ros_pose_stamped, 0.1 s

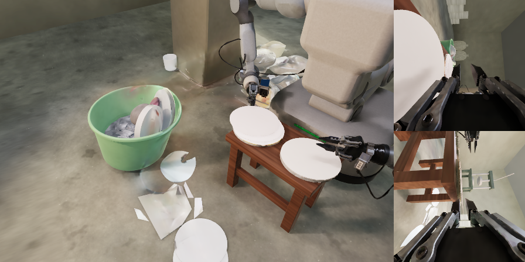R 181 -226 17, 75 66 -1, 0 1 100, 14. L 281 125 100, 49 -87 1, 0 1 100, 25. Camera 1022 328 698, -51 -56 -65, -74 67 0
right_pose: {position: {x: 0.1812, y: -0.2257, z: 0.0166}, orientation: {x: 0.290, y: 0.649, z: 0.640, w: 0.291}}
right_gripper: {position: 0.0137}
left_pose: {position: {x: 0.2813, y: 0.1253, z: 0.1003}, orientation: {x: 0.682, y: 0.180, z: 0.180, w: 0.686}}
left_gripper: {position: 0.0245}

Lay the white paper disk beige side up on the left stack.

right_pose: {position: {x: 0.1860, y: -0.2225, z: 0.0184}, orientation: {x: 0.292, y: 0.647, z: 0.642, w: 0.290}}
right_gripper: {position: 0.0000}
left_pose: {position: {x: 0.2811, y: 0.1252, z: 0.1003}, orientation: {x: 0.682, y: 0.179, z: 0.180, w: 0.686}}
left_gripper: {position: 0.0243}
